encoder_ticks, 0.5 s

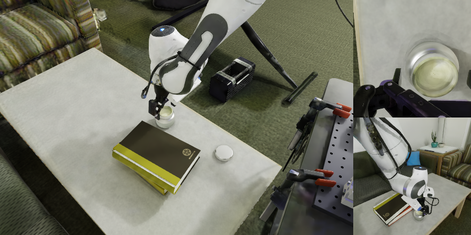R joints -20 86 13 -69 -29 153 14, 640 -92 57, 0 0 -100, 15 99 0, 89. Camera 254 452 771, 35 -57 -75, -85 -53 0
1819,3027,2201,1267,1718,3793,2204,89

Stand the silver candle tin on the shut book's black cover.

1821,3027,2200,1267,1719,3793,2204,49
